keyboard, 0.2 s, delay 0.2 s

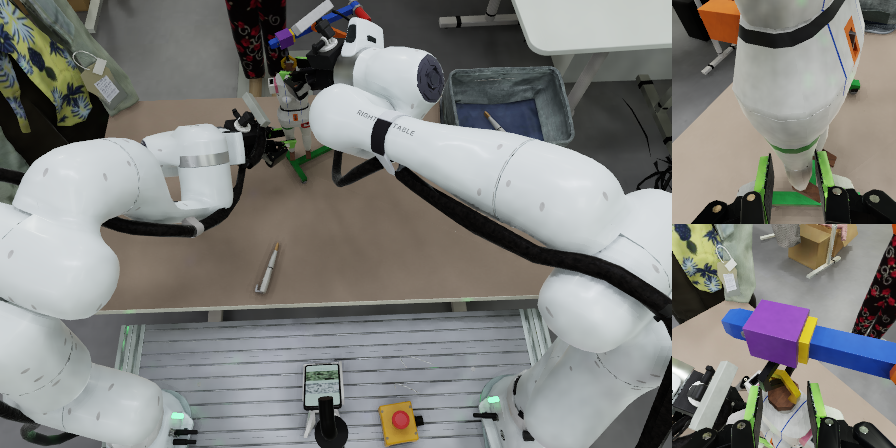R -91 752 720, -67 50 55, 64 -1 77, 40. L -126 976 721, 72 47 50, 57 1 -82, 37. Camera 1093, -1 89 45, 100 1 0

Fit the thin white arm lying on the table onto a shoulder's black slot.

R> d14 r10 s11 L> d4 r9 s33 k7 e2 l1 x7
